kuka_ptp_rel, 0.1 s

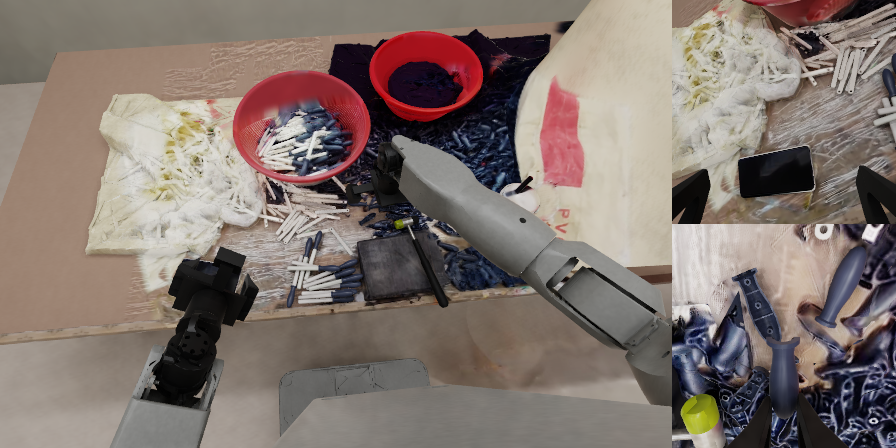R joints -29 -25 50 77 49 -27 80, 566 -112 58, 1 0 -100, 99 15 1, 15. L joints -40 26 -2 -137 -9 47 3, 358 252 238, 77 0 -63, -33 -85 -41, 90. Torso joints -300. Base. Head -6 66. Camera 165 55 841, 41 -4 -91, -10 -100 0

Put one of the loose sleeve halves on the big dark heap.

R: PTP_REL {A1 -0.14, A2 -0.39, A3 -0.38, A4 -0.29, A5 -0.70, A6 1.57, A7 -0.51}
R: GRIP(10.7)
L: GRIP(89.3)
